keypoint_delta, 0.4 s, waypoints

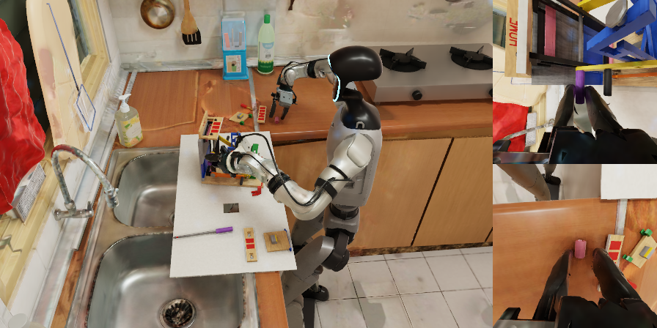R 121 894 1372, -24 95 -22, -97 -23 7, 30. L -104 803 985, -69 43 58, 50 87 -5, 12. Camera 919, 0 64 77, 100 0 0

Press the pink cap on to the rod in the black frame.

R493510498516500497506502498 L500500500494489501506511499
